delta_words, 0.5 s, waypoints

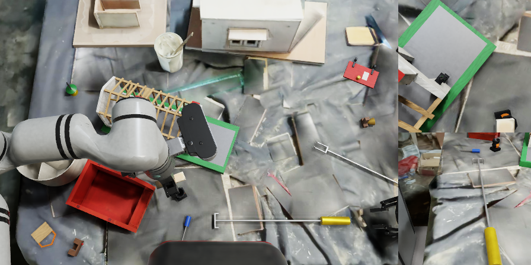R 382 805 78, -71 71 0, 0 0 100, 29. L -67 756 154, 6 100 0, 34 -2 -94, 17. Camera 853, -1 95 32, 100 1 0

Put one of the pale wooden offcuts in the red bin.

R open 1 L left 130 down 2 near 22 tipaway 1 ccw 17 tipleft 1 close 17
